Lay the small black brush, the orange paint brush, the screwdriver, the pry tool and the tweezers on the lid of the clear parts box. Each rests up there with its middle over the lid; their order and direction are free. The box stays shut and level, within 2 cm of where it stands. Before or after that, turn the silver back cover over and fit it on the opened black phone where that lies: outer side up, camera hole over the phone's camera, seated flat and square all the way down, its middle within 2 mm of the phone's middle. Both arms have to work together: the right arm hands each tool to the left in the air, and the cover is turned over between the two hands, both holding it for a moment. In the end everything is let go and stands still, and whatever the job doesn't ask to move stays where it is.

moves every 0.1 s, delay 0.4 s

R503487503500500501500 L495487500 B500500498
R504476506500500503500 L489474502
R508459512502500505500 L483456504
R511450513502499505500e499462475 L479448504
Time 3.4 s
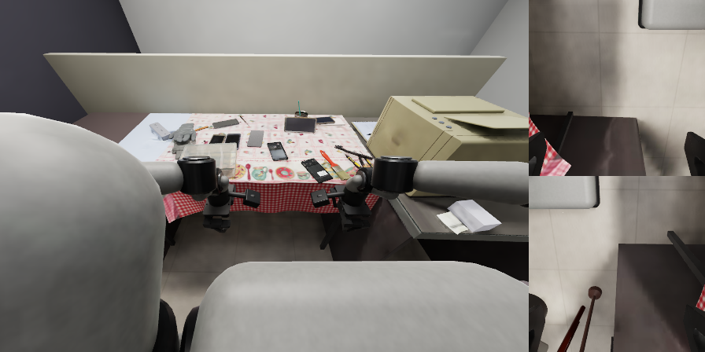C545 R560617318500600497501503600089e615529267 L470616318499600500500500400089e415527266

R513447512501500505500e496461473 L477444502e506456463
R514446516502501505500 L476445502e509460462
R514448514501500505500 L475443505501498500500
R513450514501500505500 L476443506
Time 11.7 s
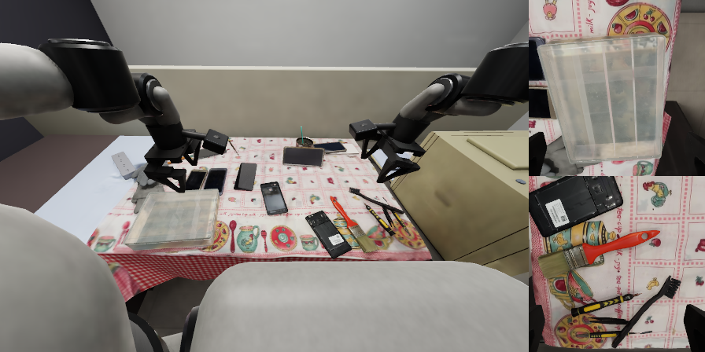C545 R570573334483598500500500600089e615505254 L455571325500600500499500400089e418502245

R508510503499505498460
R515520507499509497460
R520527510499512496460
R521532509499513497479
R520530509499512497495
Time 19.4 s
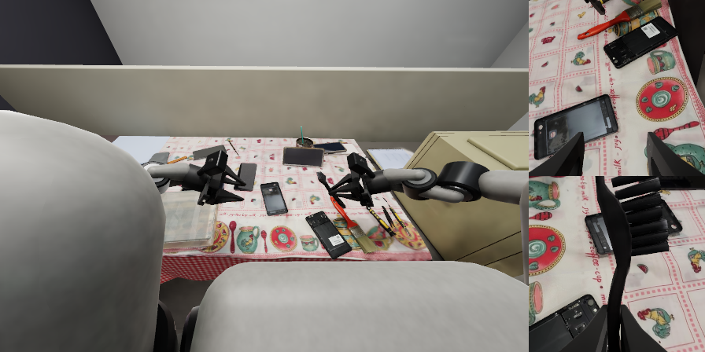C545 R549596334422559521518490598008e619518257 L488584324586550507493525403040e414513253

R466491486507491516493 L521508500502502485500
R466490486507491517493 L522509498502502485500
R468490488507492516493 L526506499502503486500
R472491490506493513493 L526507499502502489500
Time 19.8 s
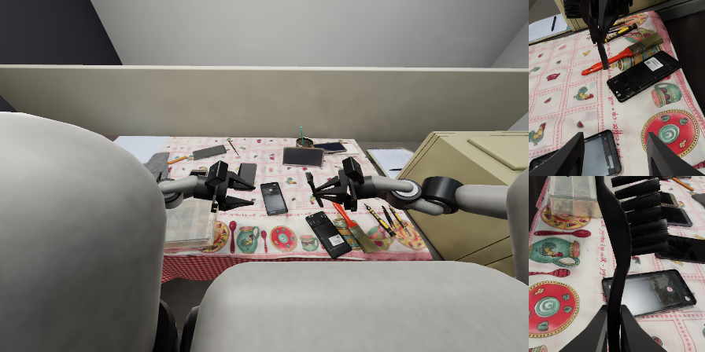C545 R533590328407534515508480598008e620527261 L495587323596527504495530405040e414523263

R480492494505495509493 L520503499502502492500
R487494496504497507493 L517502500501501495500
R490496497503498505493 L515501501501500497500
R491497497502498504493 L515501500501500497500
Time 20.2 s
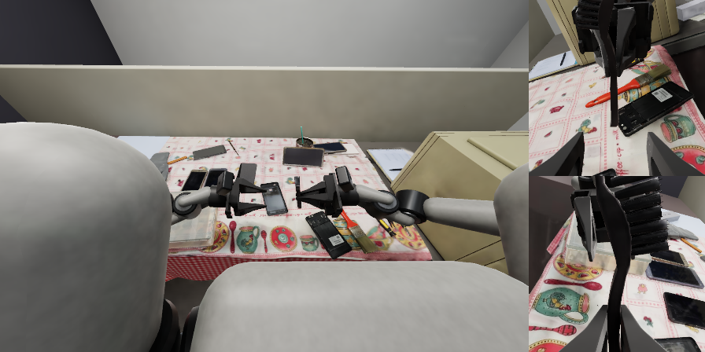C545 R520587323401512505502472596008e620538266 L504590323600508502499533405040e415535271

R493496497502498504493 L513501500
R496498499 L508500500
L506499501
L507499501
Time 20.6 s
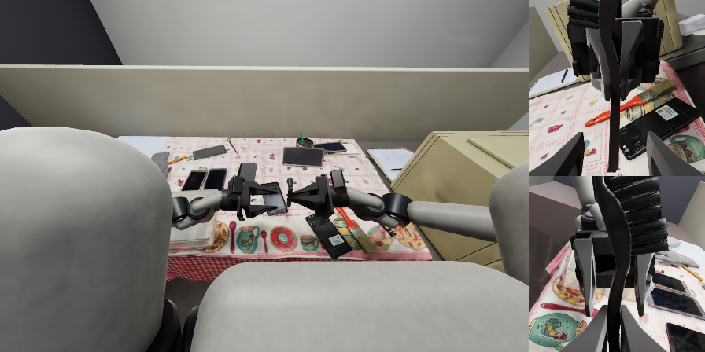C545 R515585321400503501500468595007e618544269 L510590323600501501500534406040e417541275

L508499501
L508498500
L508498500
L508498499
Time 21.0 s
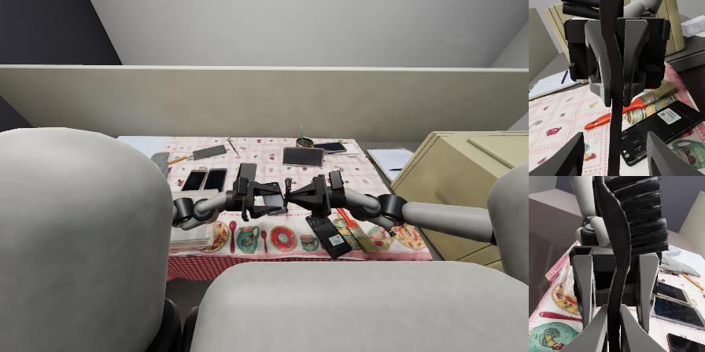C545 R513584320400501500500467594007e618547270 L512591323600500501501534406040e417543276

L507498499
L505498500
L503499500
L502499499
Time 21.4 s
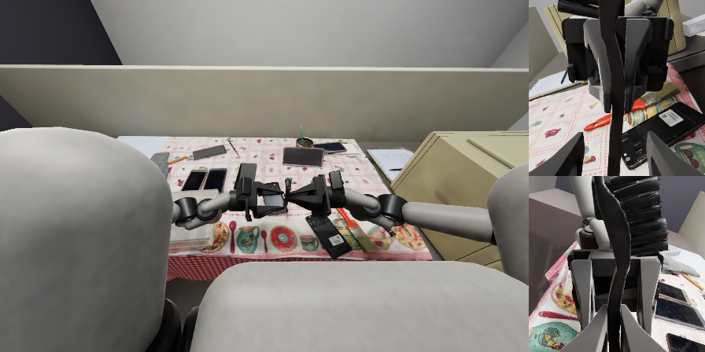C545 R513584321400501500500466594007e618547270 L515591323600500501501534406040e418543277

L502499500
L502499500
hold
hold
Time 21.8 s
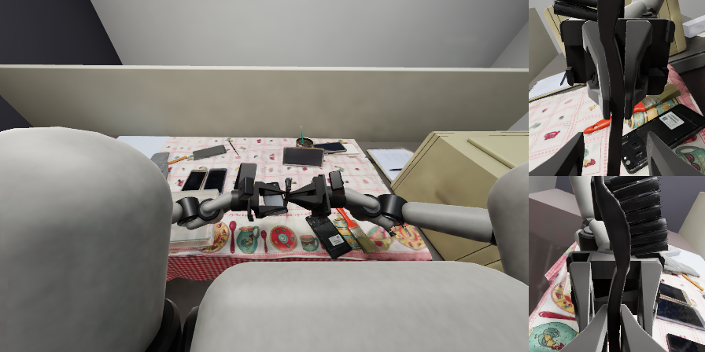C545 R513584321400501500500466594007e618547270 L516591323600500501501534406040e418544277

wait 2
L500499500500501499460
L500500500500501499460
L500501500500500500475
L500500499500500500493
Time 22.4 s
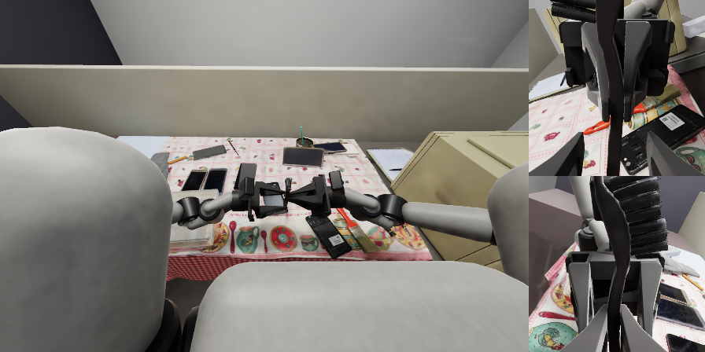C545 R513584321400500500500466594007e618547270 L516591323600500501501534406040e418544277

L499500500500500500493
L498501500500500500493
hold
hold
